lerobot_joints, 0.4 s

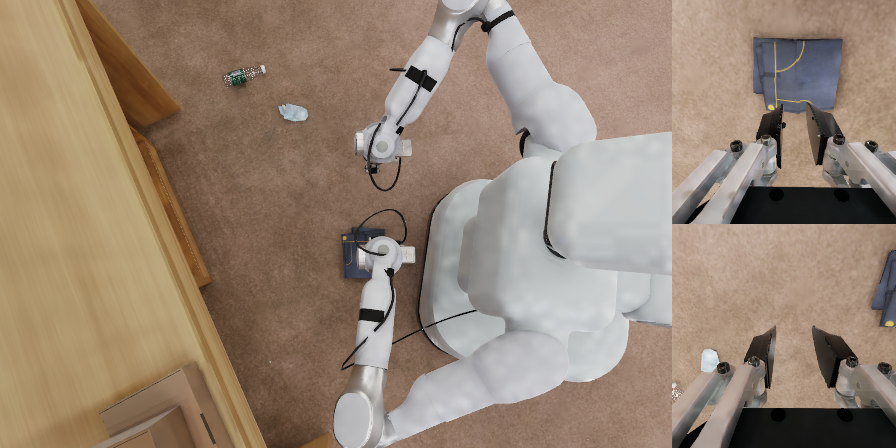R joints 35 35 -93 117 -34 32 -66, 337 -247 278, 3 -14 -99, -21 97 -14, 31. L joints -8 -54 72 -118 26 7 68, 272 16 235, 3 -13 -99, -18 98 -13, 21. Camera 363 163 1441, 3 -17 -98, -98 -19 0
{"right_j1.pos": 34.8, "right_j2.pos": 35.4, "right_j3.pos": -92.7, "right_j4.pos": 117.3, "right_j5.pos": -34.0, "right_j6.pos": 31.9, "right_j7.pos": -65.6, "right_grip.pos": 32, "left_j1.pos": -8.4, "left_j2.pos": -53.9, "left_j3.pos": 72.4, "left_j4.pos": -118.1, "left_j5.pos": 26.1, "left_j6.pos": 7.3, "left_j7.pos": 68.0, "left_grip.pos": 22}

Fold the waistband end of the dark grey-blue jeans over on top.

{"right_j1.pos": 34.8, "right_j2.pos": 35.4, "right_j3.pos": -92.7, "right_j4.pos": 117.3, "right_j5.pos": -34.0, "right_j6.pos": 31.9, "right_j7.pos": -65.6, "right_grip.pos": 33, "left_j1.pos": -11.1, "left_j2.pos": -44.8, "left_j3.pos": 72.0, "left_j4.pos": -123.7, "left_j5.pos": 24.7, "left_j6.pos": 2.9, "left_j7.pos": 67.8, "left_grip.pos": 22}
